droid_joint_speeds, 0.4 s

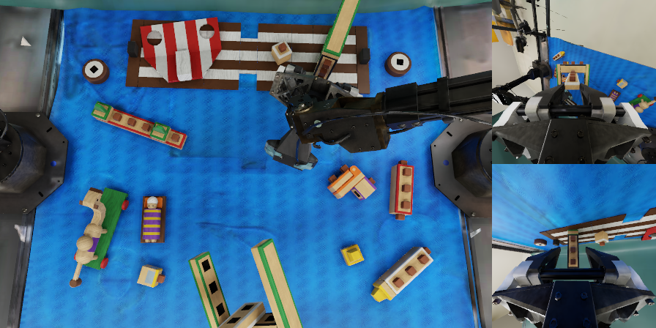R joints -2 18 19 -42 75 -51, 148 -131 78, 65 -25 -72, 36 93 0, 59. L joints -47 7 -15 30 76 30, -274 76 307, 6 -60 -80, -18 78 -60, 31. Camera -138 9 678, 20 0 -98, 1 -100 0

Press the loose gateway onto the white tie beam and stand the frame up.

[-0.01, 0.01, 0.01, -0.01, -0.02, 0.01, 0.05, 0.00, 0.01, -0.01, 0.00, 0.00, 0.00, 1.00]
